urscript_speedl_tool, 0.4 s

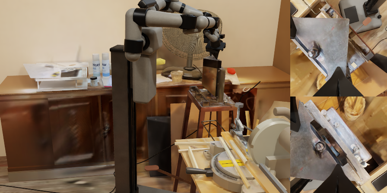R 423 483 2001, 22 89 39, 87 0 -50, 0. L 405 484 2089, -18 92 -35, -83 6 56, 0. Base. Camera 879, 0 34 94, 100 0 0

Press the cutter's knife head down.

speedl(in_tool([-0.026, 0.000, 0.045, 0.00, -0.01, 0.00]), a=5) # right
rq_move(255) # right
speedl(in_tool([-0.018, 0.006, 0.048, -0.03, 0.01, -0.01]), a=5) # left
rq_move(255) # left
set_base([0.000, 0.000, 0.000])
